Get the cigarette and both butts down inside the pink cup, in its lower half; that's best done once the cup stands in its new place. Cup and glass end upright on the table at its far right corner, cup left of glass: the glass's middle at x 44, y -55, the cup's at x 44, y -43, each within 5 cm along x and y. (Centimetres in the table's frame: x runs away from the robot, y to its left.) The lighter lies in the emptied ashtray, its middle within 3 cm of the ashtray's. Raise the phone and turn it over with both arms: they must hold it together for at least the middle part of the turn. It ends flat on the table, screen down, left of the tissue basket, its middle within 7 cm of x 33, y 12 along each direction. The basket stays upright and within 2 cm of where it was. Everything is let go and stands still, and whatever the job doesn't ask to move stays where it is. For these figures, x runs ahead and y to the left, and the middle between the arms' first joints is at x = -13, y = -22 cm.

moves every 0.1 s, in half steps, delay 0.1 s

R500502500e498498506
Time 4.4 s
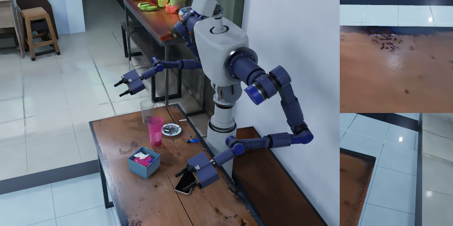C535 R418787726412536469458474587082e556774796 L506787533413538469467500594083e652764587

R500508500497496503500e495492521 L503498492
R504516495496492505500e490480545 L503498492
R508526494494488504500e484470564 L501498496
R515532493494484506500e477460579
R525538494492480506500e471450587
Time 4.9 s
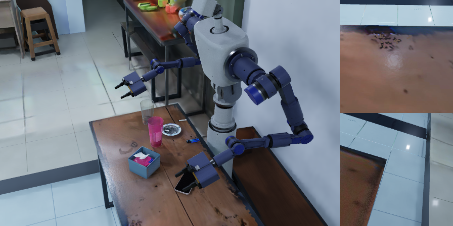C535 R420791724414532461452475584082e553769806 L506788533413538470467500594083e652764587

R538544494490476503500e464440591
R547548498489474500500e456434590
R554546502490472499500e449430584
R559544508491470497500e446430576
R561540513491472497500e445432566
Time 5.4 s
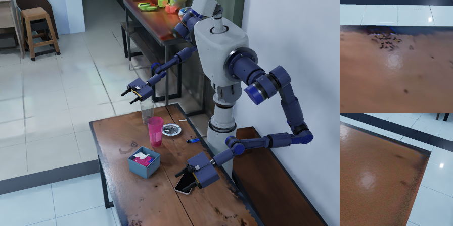C535 R433802723426526438434483573082e543753829 L506788532413538469467500594083e652764587

R557534518490476492500e447438554
R548526519491480490500e454448539
R536520517496484494500e465462526
R521512514497492497500e478478514
R504504508e492492506
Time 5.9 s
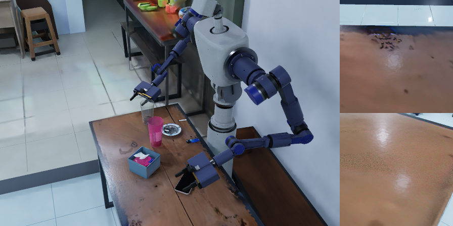C535 R446809726440525424420492560082e532740840 L506788532413538469467500594083e652764587

R497500503
R495500502
R495500502
R495500502
R497500503
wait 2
R527516488499496497500e506506496
R596544455498488493500e525520483
R648556423494482492500e540534472
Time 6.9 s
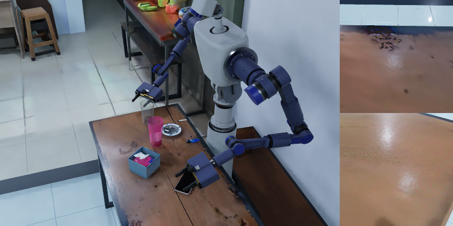C535 R453812724443525422418494557082e532740840 L506788532413538469467500594083e652764587

R629538429492484493500e535530474
R556512467495494496500e515514488
R509502493
R500500500
hold
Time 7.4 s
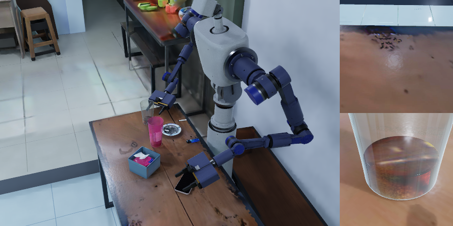C535 R472818714451525416414500551082e537744836 L506788532413538469467500594083e652764587

hold
R494498492
R489496483
R486494480
R486492480
R486494480
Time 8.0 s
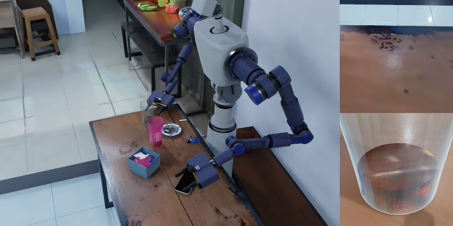C535 R470818711451525417414500551082e536746835 L506788532413538469467500594083e652764587

R486494478
R486496478
R486498478
R491498488
R493498489
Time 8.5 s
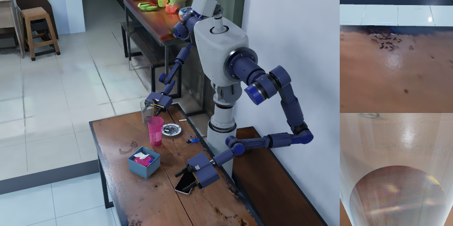C535 R466817706451524416414500551082e533749833 L506788532413538469467500594083e652764587

R493500485
R492500487
R491500488
R492500487
R492500487
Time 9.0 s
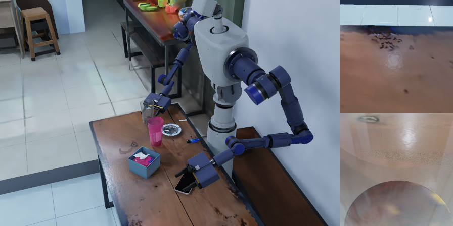C535 R465816702451524416414500551082e532751831 L506788532413538469467500594083e652764587

R494498492
R497498497500500500460
R500500500500500500460
R500502500500500500460
R500500500500500500460
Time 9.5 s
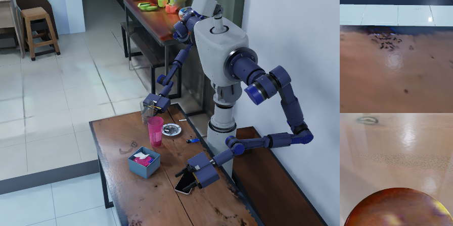C535 R464816701451524416414500551068e531752830 L506788532413538469467500594083e652764587

R500500500500500500460
R500500500500500500460
R500476500
R500450500
R500466500
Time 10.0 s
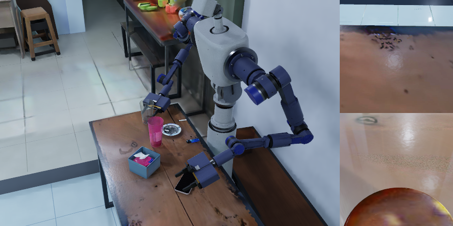C535 R463814701451525417414500551068e531751831 L506788532413538469467500594083e652764587

R500490500
hold
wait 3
R479504499501504503490e501510492
R423512496502516507490e506540466
R354516493503532510490e508576429
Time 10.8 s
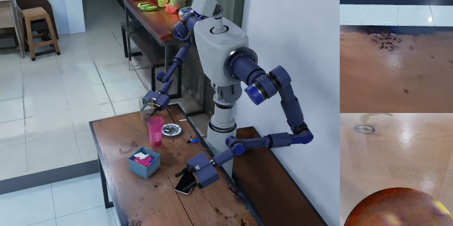C535 R460812701448525418415498553068e531753829 L506788532413538469467500594083e652764587

R306514491504542508490e503600395
R290506488499546504490e491606368
R298498484496546501490e478598352
R330492478495540496490e469578353
R373490475492530493490e470554375
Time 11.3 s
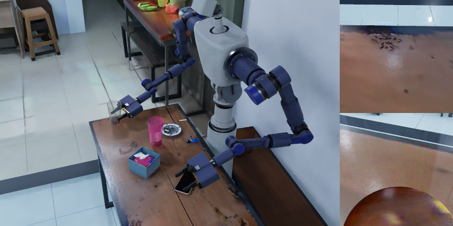C535 R411816699421524444441494581068e529775802 L506788532413538469467500594083e652764587

R427492479490518492490e480530419
R472494488495508496490e490510467
R494498498
hold
hold
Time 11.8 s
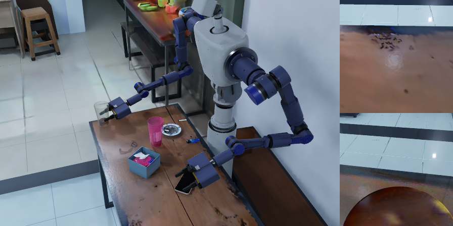C535 R398815696416526453451500587068e526781786 L506788532413538469467500594083e652764587

hold
hold
hold
R500508500
R500518500
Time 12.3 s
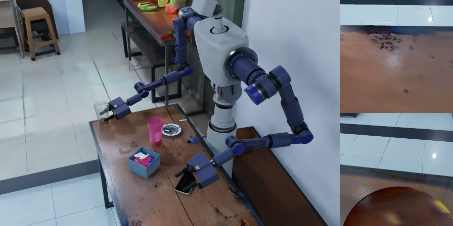C535 R397815696416526453451500587068e526781786 L506788532413538469467500594083e652764587

R500516500
R500510500
R500508500
R500506500
R500504500500500500515
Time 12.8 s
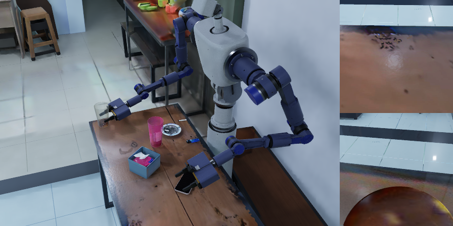C535 R397816695415524452451500587068e526781786 L506788532413538469467500594083e652764587

R500502500500500500515
R518488510500500500511
R536472519
R558456533
R574444543
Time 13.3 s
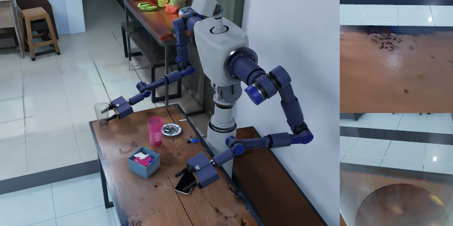C535 R402812698415524452451500587081e528780790 L506788532413538469467500594083e652764587

R550422526503484499500
R517402506503468499500
R499438502501478503500
R499486502502494501500
hold
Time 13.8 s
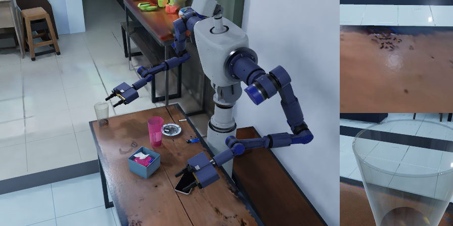C535 R410794702423523441439499579081e523769812 L506788532413538469467500594083e652764587

hold
hold
hold
R527522482502496501500e512502496
R602568438505484498500e546510484
R698606383506470496500e583516468
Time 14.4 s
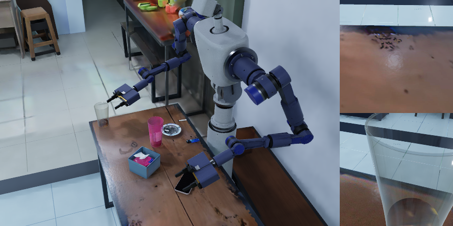C535 R416798698425525439437498577081e526769811 L506788532413538469467500594083e652764587

R772604347502460494500e608514457
R674552404501476498500e567506473
R673522406494478498500e565502472
R716506385494468504500e575500469
R680496409492476497500e559496476
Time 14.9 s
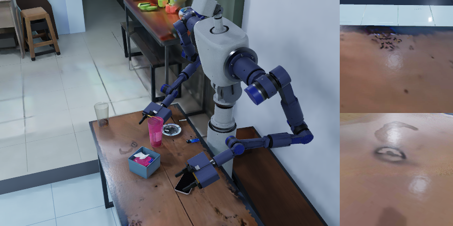C535 R470815668445526421418498557081e545772803 L506788532413538469467500594083e652764587

R568492464497490501500e523498489
R513498494
hold
hold
hold
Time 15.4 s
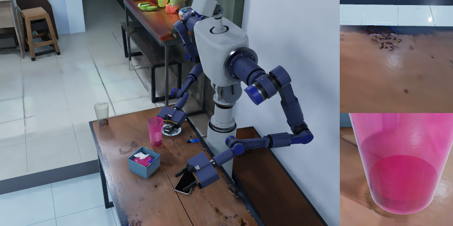C535 R486814660451525416414500550081e551772801 L506788532413538469467500594083e652764587

R493498491
R486500485
R485498482
R485500482
R485500482
R486498480
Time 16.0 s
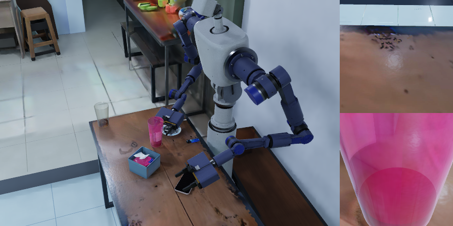C535 R482814657451524416414499550081e548774798 L506788532413538469467500594083e652764587

R486498480
R486500480
R488500481
R490500481
R492500487
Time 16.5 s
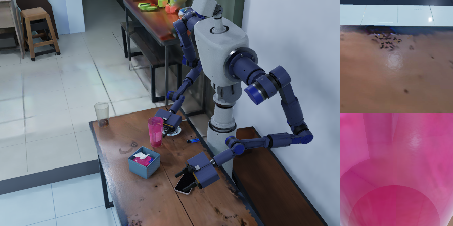C535 R479813652451524416414499550081e545776793 L506788532413538469467500594083e652764587

R493500489
R492500487
R492500487
R496500492
R499500497499500497460
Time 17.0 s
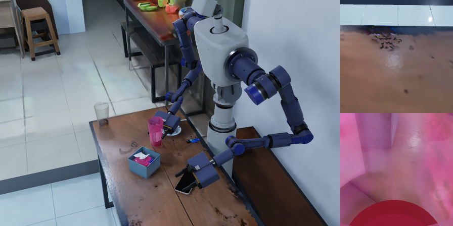C535 R477813649451524416414499550081e543778791 L506788532413538469467500594083e652764587

R498500499500500500460
R500500500500500500460
R500500500500500500460
R500500500500500500460
hold
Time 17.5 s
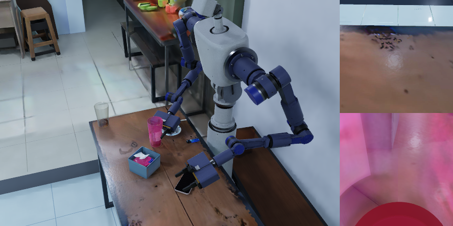C535 R477813648451524416414500550069e543778790 L506788532413538469467500594083e652764587

R500476500
R500450500
R500466500
R500490500
hold
hold
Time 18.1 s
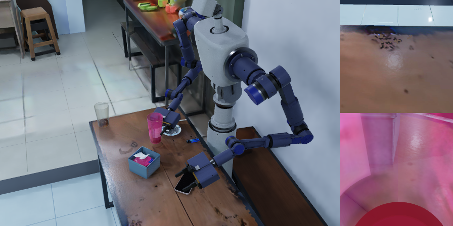C535 R477807648451524416414500550069e542778789 L506788532413538469467500594083e652764587

hold
R456506504502508501490e498508482
R344518515503530503490e483524439
R234520540502554505490e463536394
R188506573501566504490e448536370
R225494588497562501490e448524376
R326492568496542499490e464512415
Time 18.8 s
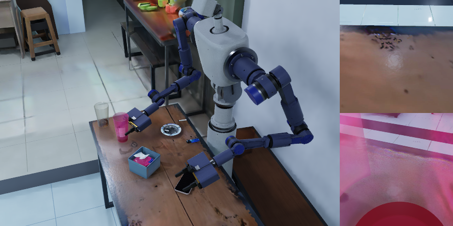C535 R423811660422525442440498580069e536784772 L506788532413538469467500594083e652764587

R435496528498516499490e485504465
R488498504
hold
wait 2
R500510500
R500520500
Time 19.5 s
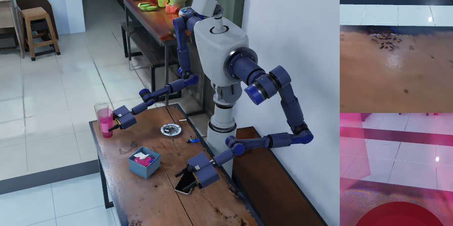C535 R407811666415524452451499587069e532785762 L506788532413538469467500594083e652764587

R500518500
R500510500
R500506500
R500504500
R500502500500500500514
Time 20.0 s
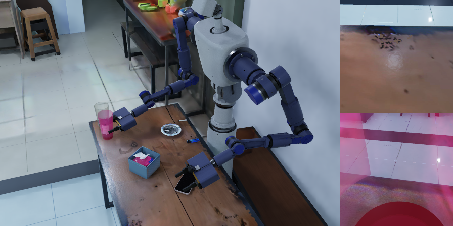C535 R407813665416523452450499587069e533785761 L506788532413538469467500594083e652764587

R500502500500500500514
R518486510501500498510
R535470521
R556454533
R573444540
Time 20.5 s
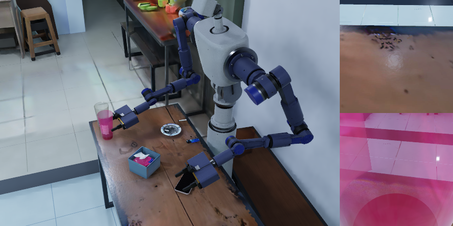C535 R412809669416524452451499587081e536785765 L506788532413538469467500594083e652764587

R571428533505504485500
R560416523511506470500
R556404515511506468460
R555406517512506466460
R531444509507504481460
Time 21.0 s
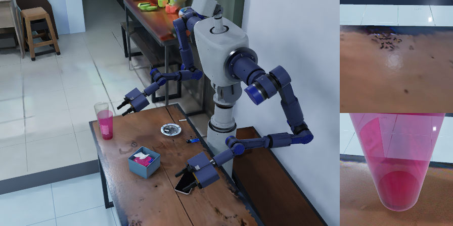C535 R429789677421545459455502589060e539783773 L506788532413538469467500594083e652764587

R506482500501502496476
R500502500500500500489
R500500500500500500496
hold
hold
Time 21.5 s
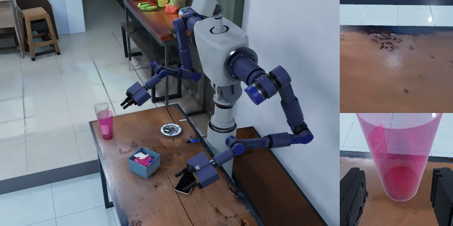C535 R431784677422549461456503590029e537784769 L506788532413538469467500594083e652764587

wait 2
R507506498499500496500e501500503
R529526497498500487500e502498507
R557550495499500474500e504498514
R586572496502502463500e502496518
R613584504505502455500e503496520
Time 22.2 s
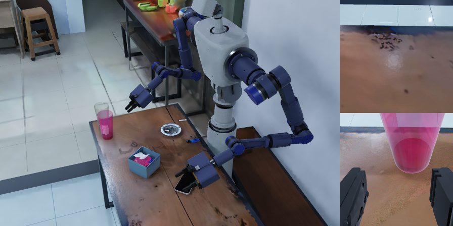C535 R440792676430560461458509590029e537784771 L506788532413538469467500594083e652764587

R635588514507502450500e503494527
R656588527513504445500e503494529
R665582543519506445500e503494527
R669570557523508447500e503492529
R665554568525508452500e503492529
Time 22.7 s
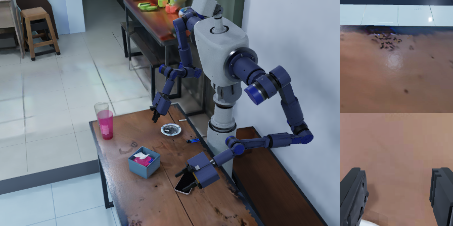C535 R479814684465590473470517594029e538782777 L506788532413538469467500594083e652764587

R651536576527506459500e501492526
R632524578528504463500e500494523
R606512571525504471500e500494519
R578504557519504481500e500496513
R546500533512502489500e501498509
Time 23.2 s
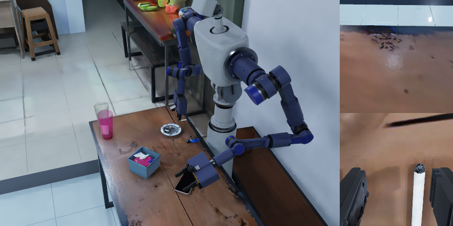C535 R513822703496600496480503598029e538781783 L506788532413538469467500594083e652764587

R517500512506500496500e500500500
hold
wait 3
R500504500
R500506500
R500506500
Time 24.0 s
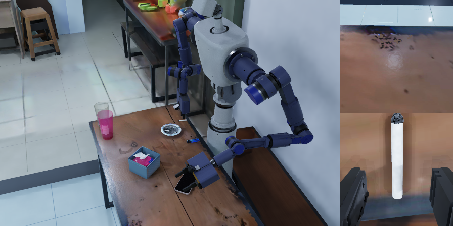C535 R517822706500600501480499598029e539780784 L506788532413538469467500594083e652764587

R498508499
R498508499
R500508500
R500508500
R500506500e488498509
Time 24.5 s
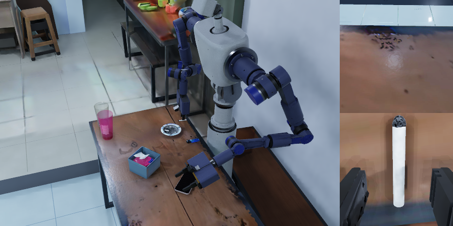C535 R517824705500600501480499598028e538780784 L506788532413538469467500594083e652764587

R500506500e487498508
R498508499
R500506500
R500506500
R500508500
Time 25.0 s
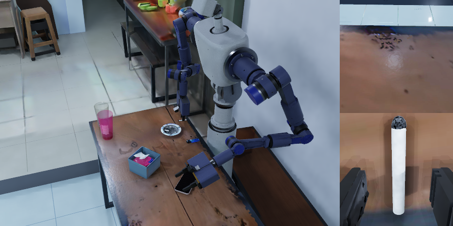C535 R517826705500600501480499598028e537780785 L506788532413538469467500594083e652764587

R500504500
R499504502
R499508502
R502506501
R502504501
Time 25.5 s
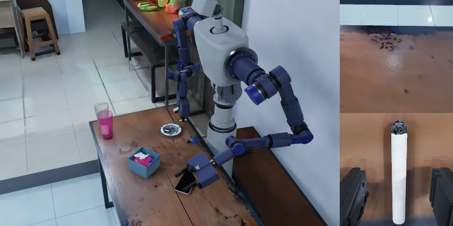C535 R517827705500600501480499598028e537780786 L506788532413538469467500594083e652764587

R500506500e489498507
R500506500e487498506
R498506499
R500508500
R500504500
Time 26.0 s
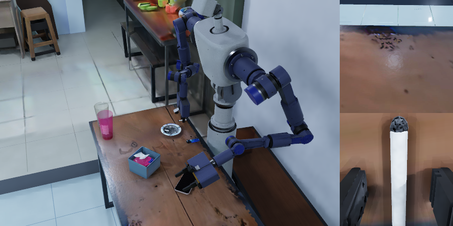C535 R517829705500600501480499598028e536780787 L506788532413538469467500594083e652764587

hold
hold
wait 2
R500498500500500500471
R500498500500500500471
R500498500500500500484
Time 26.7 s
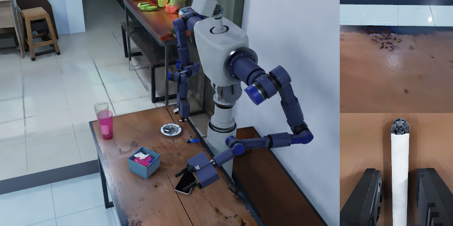C535 R517829705500600501480499598011e536780787 L506788532413538469467500594083e652764587

R500498500500500500495
R500500500500500500495
hold
R500470500
R500442500
R463432485494488511496
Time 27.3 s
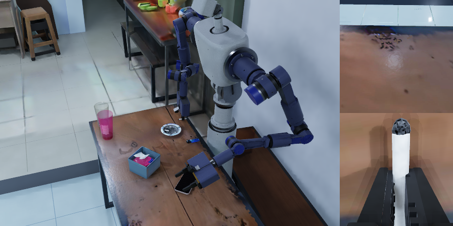C535 R517825706500600501480499598005e534780786 L506788532413538469467500594083e652764587

R427434472491476520496
R411434469489474524496
R414432468488474523496
R450460480493484513496e438498489
R485490495e471498498
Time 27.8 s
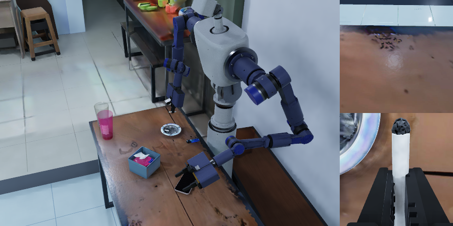C535 R500808699484598491461502592005e520782780 L506788532413538469467500594083e652764587

hold
hold
hold
R483502494501498503496e489500496
R435504475502492507496e454498480
R373500451502486511496e410490460
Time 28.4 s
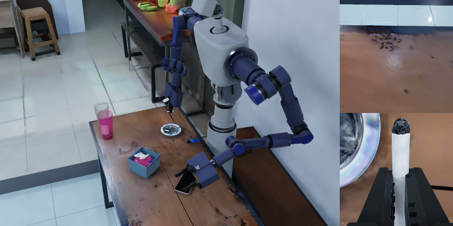C535 R496808697483598491458501591005e512781777 L506788532413538469467500594083e652764587

R320484433501484515496e374478443
R286456423499482515496e354460434
R272424420495482513496e349440430
R281396423491484514496e357426435
R309382433489486513496e376420444
